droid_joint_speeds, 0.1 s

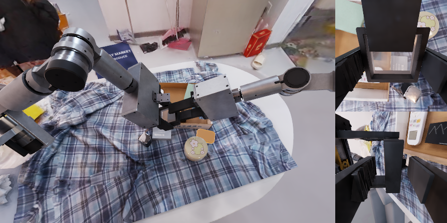R joints 35 38 -17 -96 142 17 22, 612 -33 121, 0 87 -49, 0 -49 -87, 45. L joints -18 75 -38 -92 -64 90 1, 610 -2 107, 1 -50 -86, -100 -1 0, 70. Base. Head 0 60. Camera 372 -2 537, 50 -1 -86, -1 -100 0

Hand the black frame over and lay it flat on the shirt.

[-0.01, 0.00, -0.02, 0.02, -0.03, 0.02, 0.01, 0.81, 0.00, 0.01, 0.02, -0.01, 0.00, 0.02, 0.00, 0.12, 0.000, 0.000, 0.00, 0.00, 0.00]
